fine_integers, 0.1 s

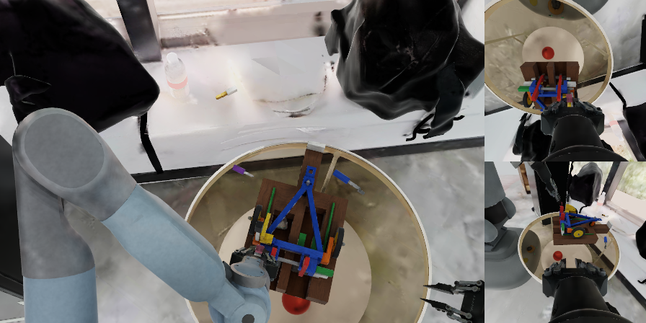R 414 -273 213, 5 71 -70, 100 1 9, 25. L 366 76 212, 51 6 -86, -11 99 0, 17. Camera 129 17 1232, 37 15 -92, 39 -92 0
41433,-27285,21325,-17351,-18241,-8122,2549,36640,7624,21161,-1477,25996,463,1664

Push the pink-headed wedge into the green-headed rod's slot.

41433,-27285,21324,-17354,-18234,-8123,2624,36639,7614,20569,-1495,26015,479,0
